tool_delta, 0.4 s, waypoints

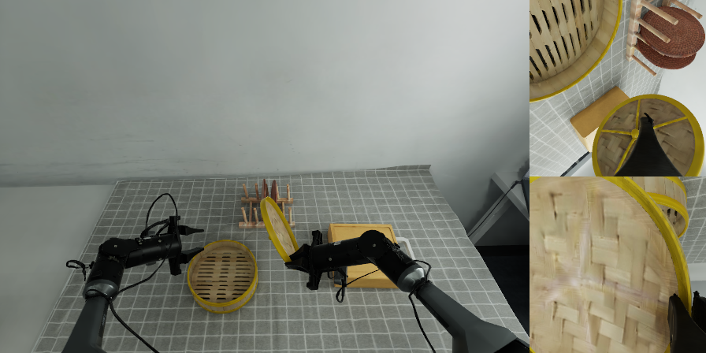R 48 659 345, -78 60 18, -20 4 -98, 10. L -198 650 410, 62 57 54, -1 -68 73, 42. Camera 890, -2 71 70, 100 3 0

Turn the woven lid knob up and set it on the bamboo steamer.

R488498489503483523490 L457509552504473497499
